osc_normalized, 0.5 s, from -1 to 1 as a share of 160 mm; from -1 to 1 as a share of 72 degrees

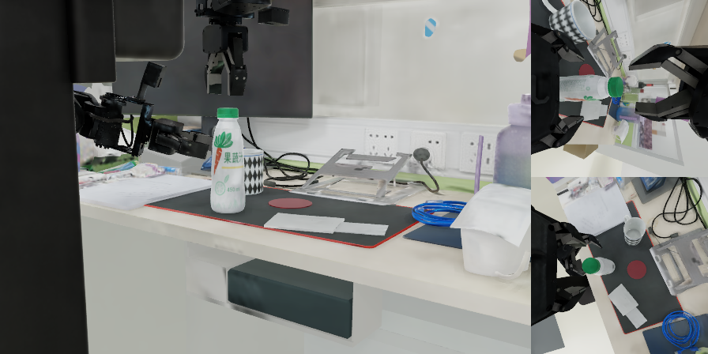R 224 11 226, -2 1 -100, -38 -93 0, 79. L 216 26 120, 55 -79 -26, -82 -57 0, 101. Camera -600 -714 267, 78 60 -18, 61 -80 0

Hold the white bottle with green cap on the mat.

[0.014, 0.003, -0.051, -0.002, -0.005, 0.002, -0.17, 0.073, -0.099, -0.010, 0.001, 0.003, 0.004, 0.33]
